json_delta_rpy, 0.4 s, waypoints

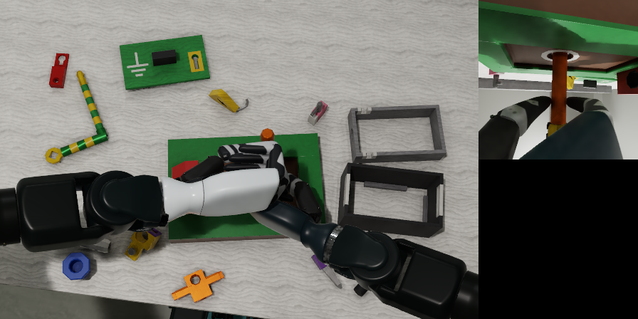R 500 0 89, 82 35 -46, -40 92 -1, 16, tips -7 75 199, 0 110 196, -12 80 139, -35 88 135, -57 99 133. L 499 2 190, 85 -21 -48, -21 -98 5, 17, tips -15 90 186, -7 160 172, 5 111 123, 28 117 119, 51 127 115. Camera 196 -3 1006, 33 5 -94, 14 -99 0

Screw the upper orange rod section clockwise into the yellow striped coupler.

{"right": {"position": {"x": 1.8, "y": -0.8, "z": 1.1}, "rotation": {"roll": -0.3, "pitch": -0.2, "yaw": 15.1}, "grip": 0.00, "index": {"index_x": 0.0, "index_y": -0.2, "index_z": -0.1}}, "left": {"position": {"x": 2.1, "y": -0.1, "z": -0.5}, "rotation": {"roll": 0.0, "pitch": -0.4, "yaw": -15.5}, "grip": 0.00, "thumb": {"thumb_x": 0.0, "thumb_y": -0.1, "thumb_z": 0.0}, "index": {"index_x": 0.0, "index_y": -0.5, "index_z": -0.1}}}
